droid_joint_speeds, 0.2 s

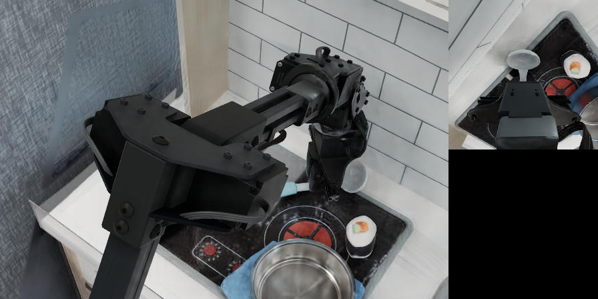R joints 5 35 -6 -1 59 50, 400 39 29, -1 1 -100, -70 -71 0, 12. Camera 18 -133 596, 48 38 -79, 62 -78 0

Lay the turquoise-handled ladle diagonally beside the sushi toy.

[-0.03, 0.07, 0.00, 0.02, -0.06, 0.07, 0.84]
